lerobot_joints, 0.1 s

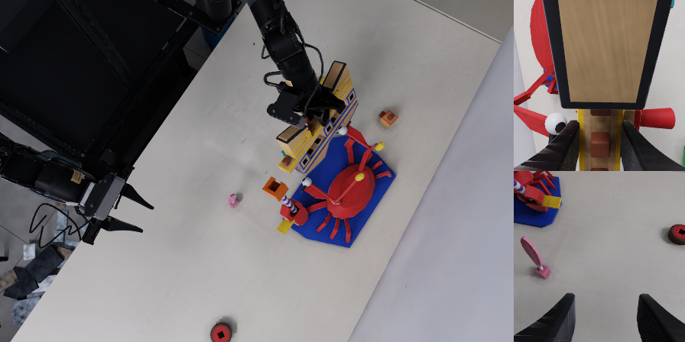R joints 13 38 -25 -1 31 2, 222 -268 220, 77 11 -63, 16 -99 2, 42. L joints -32 98 -82 16 49 55, 407 121 188, 50 -5 -86, -86 4 -50, 31. Camera 453 -195 964, -12 18 -98, 84 55 0
{"right_j1.pos": 12.8, "right_j2.pos": 38.1, "right_j3.pos": -24.6, "right_j4.pos": -1.1, "right_j5.pos": 31.0, "right_j6.pos": 1.9, "right_grip.pos": 43, "left_j1.pos": -32.2, "left_j2.pos": 98.5, "left_j3.pos": -81.9, "left_j4.pos": 16.3, "left_j5.pos": 49.4, "left_j6.pos": 54.6, "left_grip.pos": 31}

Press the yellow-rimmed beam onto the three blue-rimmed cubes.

{"right_j1.pos": 12.9, "right_j2.pos": 37.3, "right_j3.pos": -25.2, "right_j4.pos": -1.2, "right_j5.pos": 30.8, "right_j6.pos": 1.6, "right_grip.pos": 43, "left_j1.pos": -32.9, "left_j2.pos": 99.4, "left_j3.pos": -83.3, "left_j4.pos": 16.6, "left_j5.pos": 49.8, "left_j6.pos": 53.9, "left_grip.pos": 0}
